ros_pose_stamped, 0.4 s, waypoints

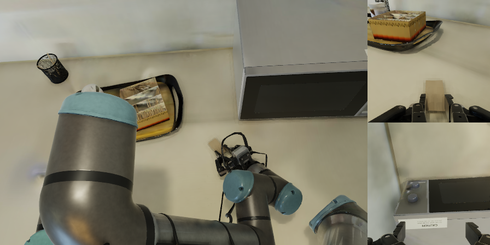R 368 -459 430, 47 0 -88, 3 100 1, 87. L 357 -16 21, 64 51 -57, 62 -79 0, 32. Camera 7 0 876, 47 13 -87, 6 -99 -11
right_pose: {position: {x: 0.3681, y: -0.4594, z: 0.4302}, orientation: {x: 0.014, y: 0.970, z: 0.001, w: 0.244}}
right_gripper: {position: 0.0874}
left_pose: {position: {x: 0.3565, y: -0.0160, z: 0.0214}, orientation: {x: -0.838, y: -0.289, z: -0.436, w: 0.153}}
left_gripper: {position: 0.0315}

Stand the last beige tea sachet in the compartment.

right_gripper: {position: 0.0875}
left_pose: {position: {x: 0.4189, y: 0.0585, z: 0.1526}, orientation: {x: -0.814, y: -0.472, z: -0.305, w: 0.144}}
left_gripper: {position: 0.0000}
